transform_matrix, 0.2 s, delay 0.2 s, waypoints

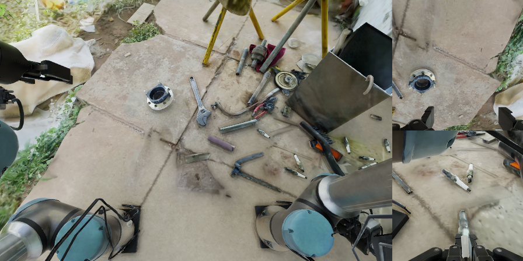R 59 -506 21, 66 24 -72, 35 -94 1, 14. L 371 365 408, 44 0 -90, 1 100 0, 88. Camera 60 21 782, 41 -4 -91, -2 -100 3
right matrix: 0.669 0.351 0.655 0.059 0.256 -0.936 0.241 -0.506 0.698 0.007 -0.716 0.021; gripper: 0.014
left matrix: -0.899 0.006 0.437 0.371 0.007 1.000 0.000 0.365 -0.437 0.003 -0.899 0.408; gripper: 0.088

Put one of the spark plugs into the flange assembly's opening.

right matrix: 0.817 0.425 0.391 0.087 0.386 -0.905 0.178 -0.483 0.429 0.005 -0.903 0.114; gripper: 0.000
